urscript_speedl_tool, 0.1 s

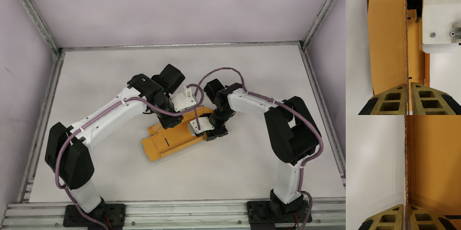R 95 907 408, -37 90 -21, -43 3 90, 1. L -15 780 413, 30 95 11, 44 -3 -90, 1. Camera 943, -2 87 48, 100 3 0

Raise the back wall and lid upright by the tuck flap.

speedl(in_tool([-0.003, -0.004, 0.000, 0.00, 0.00, 0.00]), a=5) # right
rq_move(255) # right
speedl(in_tool([0.000, 0.000, 0.000, 0.00, 0.00, 0.00]), a=5) # left
rq_move(255) # left
